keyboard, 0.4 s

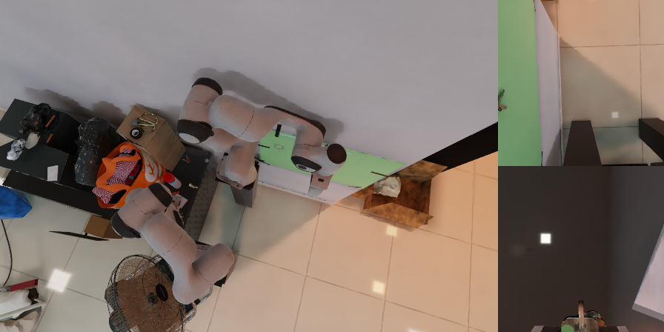R -431 1504 166, 0 100 0, 27 0 96, 20. L 279 1066 287, -1 100 1, -29 1 -96, 78. Camera 1561, 0 96 29, 100 0 0

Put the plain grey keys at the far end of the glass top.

R> a26 f2 s48 e3 x4
